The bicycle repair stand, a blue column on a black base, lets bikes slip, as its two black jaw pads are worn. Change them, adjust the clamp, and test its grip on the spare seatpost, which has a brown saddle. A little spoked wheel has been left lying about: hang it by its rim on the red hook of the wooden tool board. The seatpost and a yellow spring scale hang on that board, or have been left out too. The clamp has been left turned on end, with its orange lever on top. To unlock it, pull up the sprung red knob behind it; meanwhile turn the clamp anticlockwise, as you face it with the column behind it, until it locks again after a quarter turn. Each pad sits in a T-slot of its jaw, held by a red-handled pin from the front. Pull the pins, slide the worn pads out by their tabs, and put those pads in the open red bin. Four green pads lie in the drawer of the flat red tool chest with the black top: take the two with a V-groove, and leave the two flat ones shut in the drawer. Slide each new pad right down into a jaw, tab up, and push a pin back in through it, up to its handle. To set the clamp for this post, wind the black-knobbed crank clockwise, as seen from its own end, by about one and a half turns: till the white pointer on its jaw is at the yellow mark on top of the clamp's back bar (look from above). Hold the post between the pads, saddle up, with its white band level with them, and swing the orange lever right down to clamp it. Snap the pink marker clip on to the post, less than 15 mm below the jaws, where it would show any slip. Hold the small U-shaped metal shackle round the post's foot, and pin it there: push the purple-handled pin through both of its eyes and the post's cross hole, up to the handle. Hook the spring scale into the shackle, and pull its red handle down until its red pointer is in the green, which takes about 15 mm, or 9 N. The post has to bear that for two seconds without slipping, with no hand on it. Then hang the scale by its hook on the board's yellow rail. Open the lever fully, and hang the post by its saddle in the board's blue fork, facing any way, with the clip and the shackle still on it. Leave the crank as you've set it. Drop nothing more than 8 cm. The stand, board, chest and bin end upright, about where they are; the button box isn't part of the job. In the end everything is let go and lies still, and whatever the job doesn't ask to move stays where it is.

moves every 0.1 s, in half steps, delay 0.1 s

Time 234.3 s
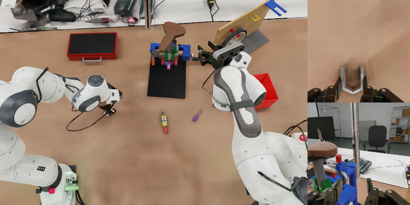C566 R552707414458524588590499543049e593680248 L429816376498600496581499441039e382659324

L498500499500500500462
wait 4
L499486502
L499470502
L500438500
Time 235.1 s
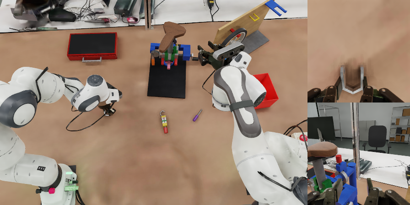C566 R552707414458524588590499543049e593680248 L429814376498600496581499441039e382658322

L502418497
L500446496
L500486496
L501514498
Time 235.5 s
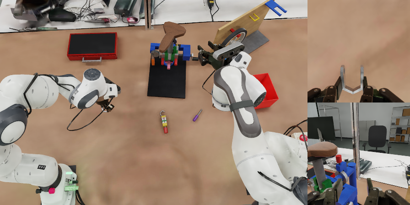C566 R552707414458524588590499543049e593680248 L429802376498600497581500441039e380652310

L502506504
L502496504
hold
hold
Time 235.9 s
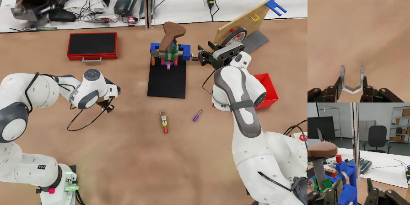C566 R552707414458524588590499543049e593680248 L429803376498600496581499441039e380653312

hold
hold
R500502496492500502489 L509496505503500502490
R501506491487500502489 L518492509509500505490
R502512478475498503492 L541482517516498508490
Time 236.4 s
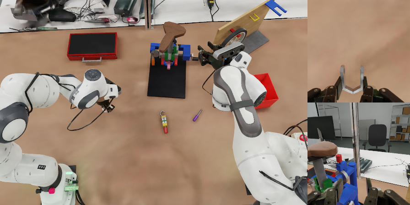C566 R552708413458527587590501543042e596677250 L430802377497600498581501441039e381653312

R501518471467498504500 L552476522522496511490
R501524463461498502500 L557472529523496512490
R505514473471500501500 L554474527522496513490
R501512475478500501500 L531486519514498508490
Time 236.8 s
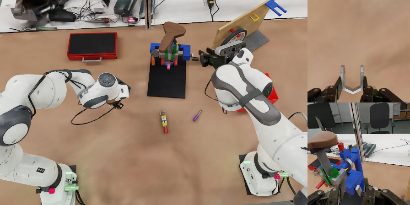C566 R553712408457544579590513542038e616662257 L441797381490599513581516444039e384653311

R501522468476502502500e500530449 L532486517515498507490
R501534463469506500500e463552422 L539480524520498505490
R506538466472508497500 L561472530527498505490
R500538469475508499500 L562472525527496505490
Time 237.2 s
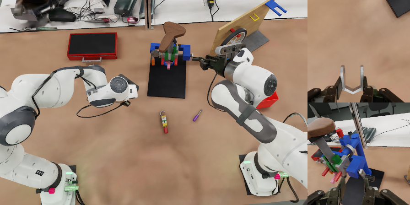C566 R553717401458558570590522537038e621664252 L449792386485595526581527448039e387654312

R500544469478512498500 L554474530528498500490
R502546469480514495500 L554474530529500499490
R499552467481516493500 L556474527531500495490
R500556469484516492500 L558474528532498493490
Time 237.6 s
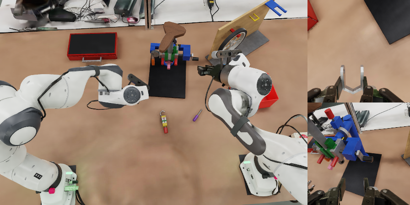C566 R552727394464569563593526525038e616670246 L462786392485588546582537456039e392656314

R501558471486518492500 L560474529532500489490
R501558471486518492500 L558474528531502488490
R501558468486518492500 L556474527530504485490
R499558471486518492500 L556474527531504484490
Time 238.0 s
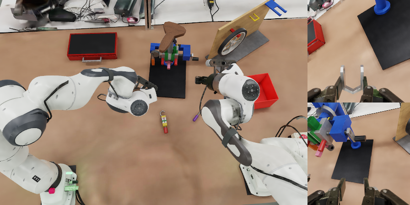C566 R552739387475578558597523511038e611677241 L474780397492576565585539465039e396658315

R499558471489520491500 L556476527530506481490
R499558471489520491500 L555478526527508479490
R499558471492518490500 L553476525523510477490
R499558474495518492500 L553474525523512477490
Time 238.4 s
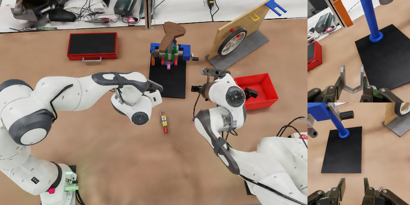C566 R552752380487584553598518495038e607682238 L486774403505561579589533468039e399660316

R498558476498520492500 L554476523521514473490
R499560474501520491500 L555478521519514472490
R497560475503520490500 L551478524517516471490
R497560475505520491500 L552478522517518471490
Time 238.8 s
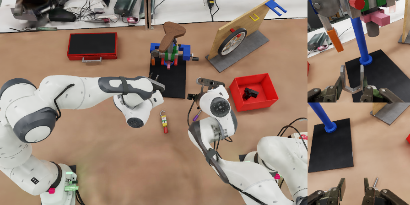C566 R552765375500585553598512482038e603689235 L498768408524545586591520464039e401661318

R497560475506522490500 L550478521517518471490
R497560477506522490500 L550478521517518471490
R497562477508520491500 L551476519517518471490
R497562477508520491500 L550478521517518471490
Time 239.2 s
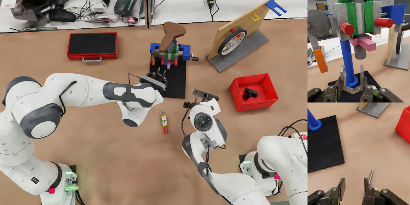C566 R552777369513582555594507467038e600700230 L509762412543526586589506454039e403664322

R497562475508520491500 L529490510510510483490
R496560476508522491500 L508502502
R496556479508520491500
R499546483505516491500 L498496499
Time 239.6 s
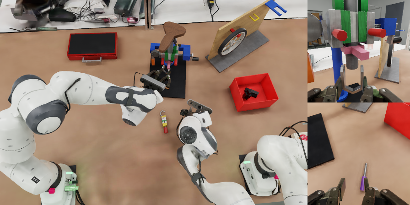C566 R552790364527578557589503454038e597711228 L514761414551515585586500449039e405667325

R498536485504512493500
R500520493502506497500
R499516495502506497500
R500518493502508497500
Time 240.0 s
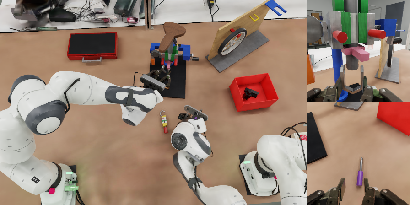C566 R552796361534575557585501448038e595717228 L514760414550516585586500449039e404667325

R497522493502506497500
R498518496502504497500 Le491502511
R500514496501506498500 Le490502513
R499514495501506498500
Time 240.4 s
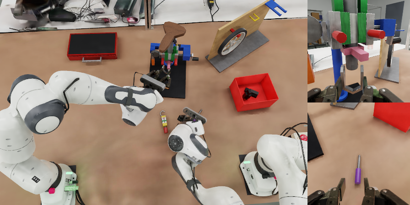C566 R552800359537574556583500444038e594719228 L513760414550516585586500449039e404667326

R499516495502504497500
R500514496502504497500 L507498497
R499508497 L502498501
hold
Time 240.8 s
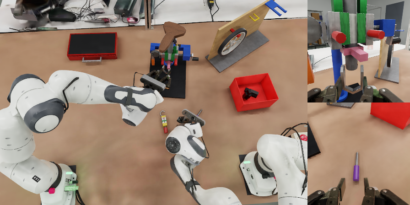C566 R551802358540573556582500442038e594721228 L514760414550516585586500449039e403667326

hold
hold
hold
hold
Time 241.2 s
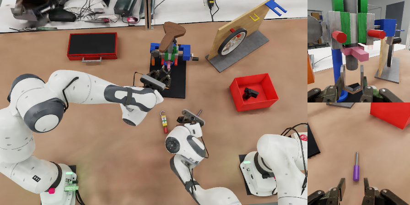C566 R551802358540573556581500442038e593721228 L514760414550516585586500449039e403667327

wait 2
R505510508
R511518513502502501500
R515532525
R517536529
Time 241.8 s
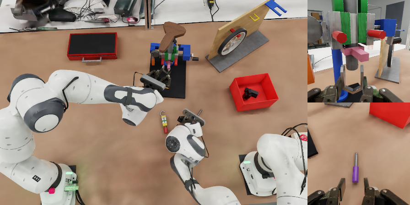C566 R553805360541572555581500441038e592722229 L514760414550516585586500449039e403667327

R516534528
R513526524502500501500
R510522518
R510524518e480496514
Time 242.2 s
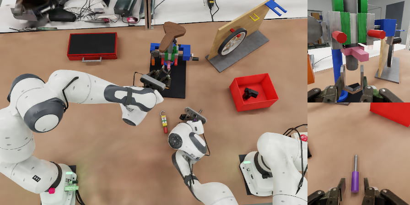C566 R557811365541572556580500440038e588724231 L514760414550516585586500449039e403667327

R504514512500498500463e487490511
R501504505500500500463
R498496499500500500465
R499500497500500500475
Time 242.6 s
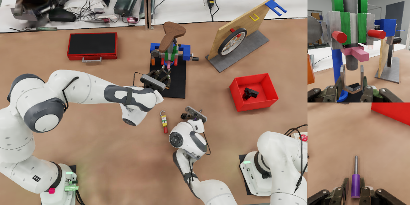C566 R557814367541572556580500441020e585724233 L514760414550516585586500449039e403667327

R501500498500500500485
R502500501500500500486
R502500501500500500486
hold
hold
